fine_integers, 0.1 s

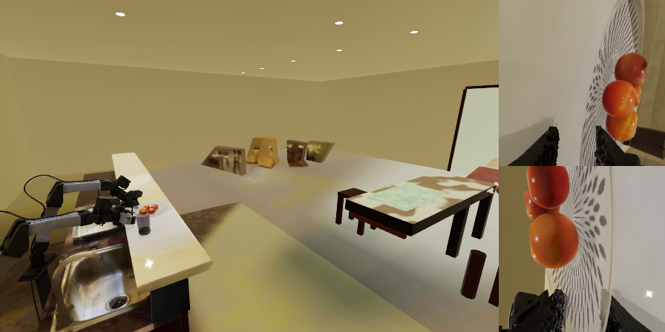R 499 218 257, 60 72 -35, -20 -28 -94, 27. L 497 355 258, 75 -48 -46, 35 -30 89, 27. Camera 849 -1144 848, 23 94 -24, 97 -24 0
49888,21791,25724,-18468,6389,-4769,2658,49678,35450,25802,18856,9534,6490,2689

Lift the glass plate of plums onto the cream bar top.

48180,17908,26709,-18908,7415,-4685,3559,46368,35998,27542,18689,9449,5700,3571
